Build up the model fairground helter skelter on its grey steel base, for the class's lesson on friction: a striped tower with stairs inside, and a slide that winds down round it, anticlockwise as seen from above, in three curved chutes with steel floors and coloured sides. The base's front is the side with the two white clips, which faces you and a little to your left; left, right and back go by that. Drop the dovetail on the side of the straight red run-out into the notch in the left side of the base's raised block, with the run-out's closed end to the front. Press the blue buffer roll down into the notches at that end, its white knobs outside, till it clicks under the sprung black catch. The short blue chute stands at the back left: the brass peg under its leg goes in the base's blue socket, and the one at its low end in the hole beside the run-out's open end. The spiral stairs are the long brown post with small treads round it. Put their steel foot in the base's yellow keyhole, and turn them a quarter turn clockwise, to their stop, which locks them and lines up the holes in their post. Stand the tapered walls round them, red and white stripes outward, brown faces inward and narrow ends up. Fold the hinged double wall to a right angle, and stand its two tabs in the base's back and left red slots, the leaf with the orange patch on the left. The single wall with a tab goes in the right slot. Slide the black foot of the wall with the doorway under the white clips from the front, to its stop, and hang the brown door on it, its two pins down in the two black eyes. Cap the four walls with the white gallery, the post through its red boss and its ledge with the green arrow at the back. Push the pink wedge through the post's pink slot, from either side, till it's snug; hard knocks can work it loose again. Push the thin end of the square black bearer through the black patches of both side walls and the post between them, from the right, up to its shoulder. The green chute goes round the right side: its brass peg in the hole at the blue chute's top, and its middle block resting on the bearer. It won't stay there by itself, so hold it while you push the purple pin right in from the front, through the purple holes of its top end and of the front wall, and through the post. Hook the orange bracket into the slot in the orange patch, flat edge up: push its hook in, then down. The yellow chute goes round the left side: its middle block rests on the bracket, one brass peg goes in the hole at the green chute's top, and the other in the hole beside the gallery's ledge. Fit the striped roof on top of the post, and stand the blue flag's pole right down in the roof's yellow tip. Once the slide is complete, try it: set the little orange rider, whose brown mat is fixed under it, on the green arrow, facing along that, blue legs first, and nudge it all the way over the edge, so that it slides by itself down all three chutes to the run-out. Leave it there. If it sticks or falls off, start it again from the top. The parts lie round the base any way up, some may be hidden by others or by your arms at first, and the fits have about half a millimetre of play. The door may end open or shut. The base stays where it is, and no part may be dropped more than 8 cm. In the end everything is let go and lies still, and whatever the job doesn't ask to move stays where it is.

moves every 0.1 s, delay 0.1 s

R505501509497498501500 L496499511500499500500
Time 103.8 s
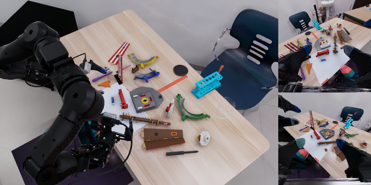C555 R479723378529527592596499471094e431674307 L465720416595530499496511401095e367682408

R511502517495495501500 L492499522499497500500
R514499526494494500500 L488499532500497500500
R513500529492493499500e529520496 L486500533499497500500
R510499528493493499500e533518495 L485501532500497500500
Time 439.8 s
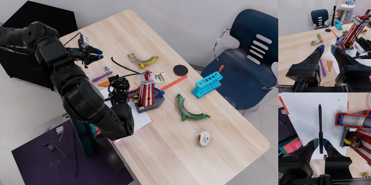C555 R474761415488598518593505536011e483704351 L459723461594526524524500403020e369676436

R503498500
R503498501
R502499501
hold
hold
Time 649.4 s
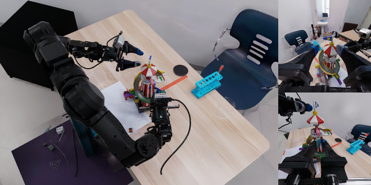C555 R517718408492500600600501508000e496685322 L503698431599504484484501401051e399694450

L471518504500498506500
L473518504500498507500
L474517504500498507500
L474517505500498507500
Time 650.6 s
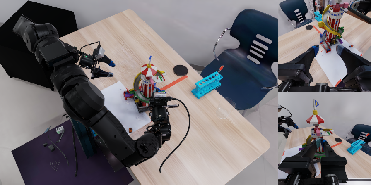C555 R517719409493501600600501507000e496685322 L472728439590543493492501400051e382675454

R498499505 L491505499499499501500
R498499505 L492504500499499501500
R498499504 L491505501499499502500
R498499504 L494503501500499501500e496499497
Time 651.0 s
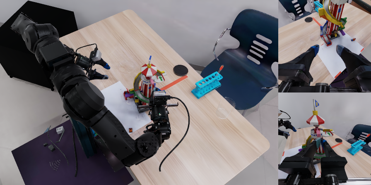C555 R516718410492501600600501508000e496685323 L466734440586550494493500400051e381673454

R498499504 L498500500e496501496
R498499503 L500498499499499498500
R499499503 L500498497
R499499503 L501497498499500498500
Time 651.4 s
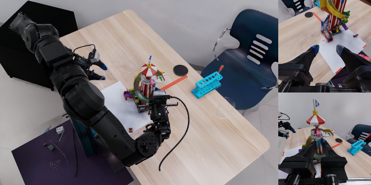C555 R516718411492501600600501508000e496686323 L462737441584554496494501400051e380672454

R499499503 L501498498
L501497498499499498500
L501497498
L504495497499500497500
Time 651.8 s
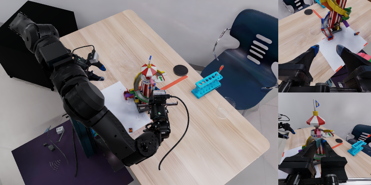C555 R516718411492501600600501508000e496686323 L461739441583556496494501400051e380672454

L505493498499500496500
L506492498499500496500
L506493498499500496500
L506492498499500496500
L507492498499500496500
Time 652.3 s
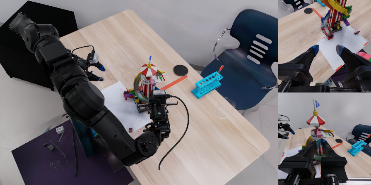C555 R516718411492500600600501508000e496686323 L460739441582557496494501400051e380672454

L506494498499500497500
L504495499
L503496500
L502498500
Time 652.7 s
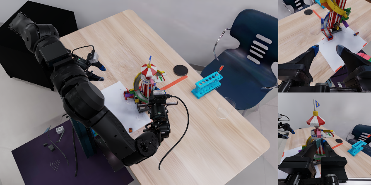C555 R516718411492500600600501508000e496686323 L461738441583555496494501400051e380672454

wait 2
R500500501
R500500504
R499500507
R499500508
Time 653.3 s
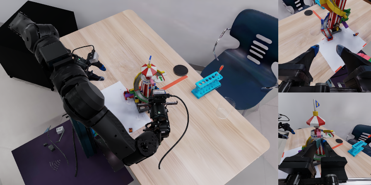C555 R516718413492500600600501508000e496686324 L461738441583555495494500400051e380672454

R500500506
R500500505
R500500502
R500500502
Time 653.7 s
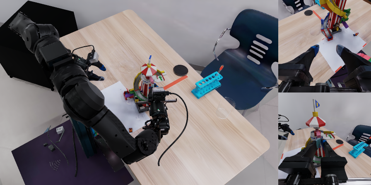C555 R515718415492500600600501508000e496687325 L461738441583555495494500400051e380672454

R500501503
R500500505
R500500503
R500499501
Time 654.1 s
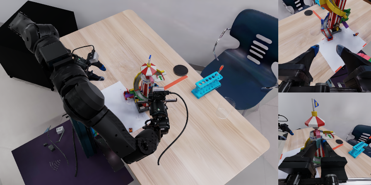C555 R516718415493501600600501507000e496687326 L461738441583555495494500400051e380672454

hold
R500498500
R500498500
R500497499
R500497499
R499497500
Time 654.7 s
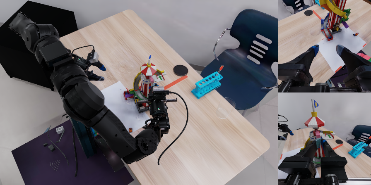C555 R516718416493500600600501507000e496687326 L461738441583555495494500400051e380672454

R500499501
R500499502
R501499503
R500499503
